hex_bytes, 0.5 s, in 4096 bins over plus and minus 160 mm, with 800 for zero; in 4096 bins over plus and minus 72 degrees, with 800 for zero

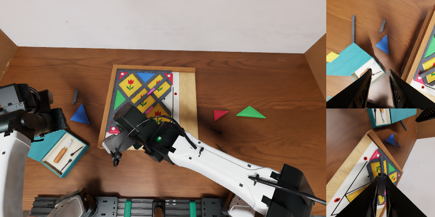R -117 572 204, -53 75 40, -47 -66 59, 14. L -348 572 225, -13 90 41, 94 -1 34, 34. Camera 751, 1 90 43, 100 -2 0

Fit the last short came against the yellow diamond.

70576885A95070CAC0E9C8017FF8017FF8008059EB
